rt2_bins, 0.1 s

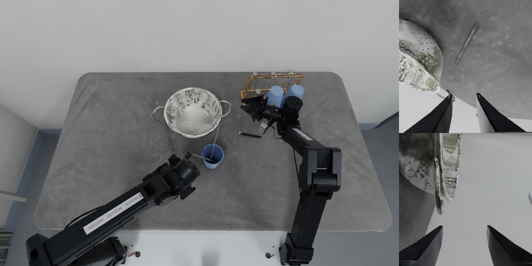R 546 -168 151, 39 92 -6, -2 8 100, 43. L 292 116 173, 66 14 -73, -55 75 -36, 23. Camera 65 6 870, 44 1 -90, 0 -100 -1

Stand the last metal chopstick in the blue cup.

0 128 128 128 128 128 128 146 142 137 118 133 137 119 183
